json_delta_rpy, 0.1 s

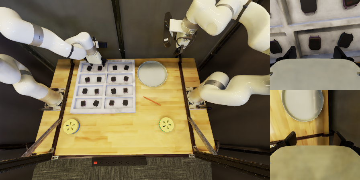R 217 -324 323, 18 1 -98, 98 -11 18, 89. L 266 219 68, 0 -1 -100, 9 100 -1, 89. Camera -284 -73 886, 37 0 -93, -1 -100 0

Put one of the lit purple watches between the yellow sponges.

{"left": {"grip": 0.96}}
